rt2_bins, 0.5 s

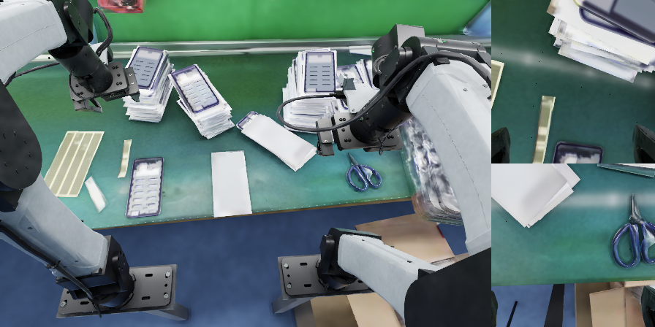R 206 -242 160, 28 0 -96, 5 -100 1, 98. L 377 239 138, 33 -1 -94, 25 -96 10, 84. Camera -91 -5 562, 55 -8 -83, -8 -100 4

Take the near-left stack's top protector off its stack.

0 128 128 129 128 128 128 0 148 78 139 127 123 141 38
